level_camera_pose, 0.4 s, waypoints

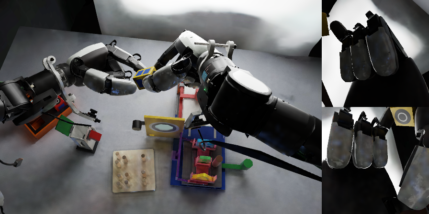R -16 478 282, -94 25 23, -32 -38 -87, 29, tips 46 98 68, 50 44 73, 28 75 5, 41 72 -10, 52 72 -28. L -50 494 285, 89 -45 -13, 32 38 87, 41, tips 35 -104 74, 36 -37 77, 22 -73 10, 36 -72 -4, 50 -71 -18. Camera 731, 0 91 41, 100 0 0
R496620320406525523468462413029t500500500i500500500m500500500r500500500l500500500 L487624321589455487532538587041t500500500i500500500m500500500r500500500l500500500

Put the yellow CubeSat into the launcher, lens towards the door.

R495619320406526523469463413000 L482622331590463476527503596048
